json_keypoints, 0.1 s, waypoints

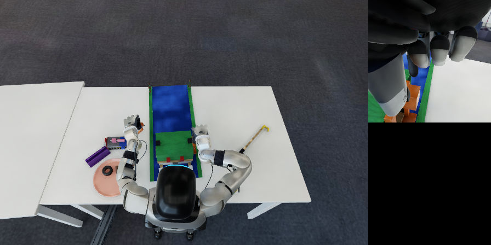R 331 -78 163, -1 0 -100, -99 -15 1, 28, tips -12 -78 125, -13 -118 124, -1 -83 78, 13 -85 73, 29 -88 66. L 423 210 101, 36 -47 -80, 88 45 13, 17, tips 22 77 131, 19 106 131, 19 80 82, 32 83 74, 44 86 63. Camera -161 -29 1119, 51 1 -86, 5 -100 2
{"right": {"points": [331.4, -77.6, 283.4, 354.2, -74.2, 163.3, 306.9, -81.4, 163.6], "thumb": [-12.2, -77.6, 124.5], "index": [-13.0, -117.9, 124.1], "middle": [-1.3, -82.5, 78.0], "ring": [13.1, -84.5, 73.4], "little": [28.5, -88.1, 66.2]}, "left": {"points": [379.8, 266.4, 198.0, 439.2, 218.0, 103.8, 406.5, 201.2, 99.1], "thumb": [22.0, 77.0, 131.0], "index": [19.2, 106.4, 130.7], "middle": [19.5, 80.0, 82.4], "ring": [32.1, 82.6, 74.4], "little": [44.3, 85.6, 63.1]}}

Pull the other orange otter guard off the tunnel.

{"right": {"points": [331.7, -76.7, 259.0, 356.2, -74.0, 138.7, 305.0, -81.9, 139.3], "thumb": [-11.8, -78.6, 124.2], "index": [-12.8, -116.8, 123.9]}, "left": {"points": [365.0, 289.2, 223.5, 423.8, 219.4, 144.9, 406.2, 210.2, 142.5], "thumb": [21.9, 76.5, 131.2], "index": [19.3, 105.4, 130.3]}}
